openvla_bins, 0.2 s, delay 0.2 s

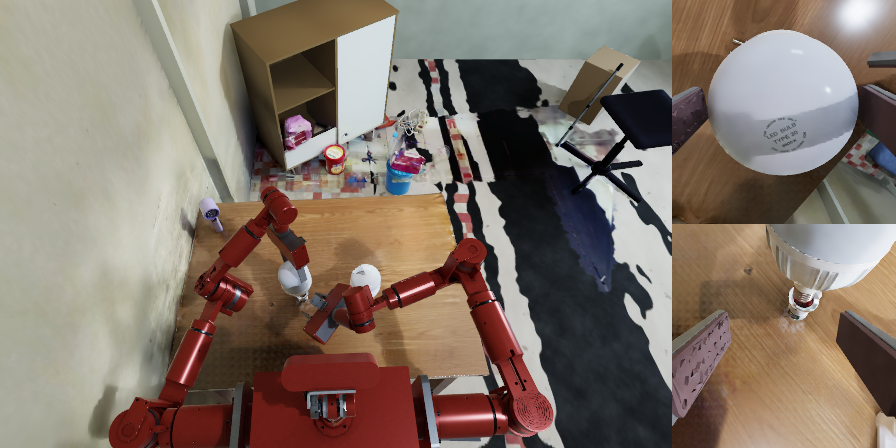R -72 243 1166, -46 3 89, 60 -73 33, 64. L -126 134 1175, 11 67 74, 59 55 -59, 91. Camera 1263, -1 -54 -84

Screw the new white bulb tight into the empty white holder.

126 132 147 143 113 149 173 129 129 128 128 127 128 191
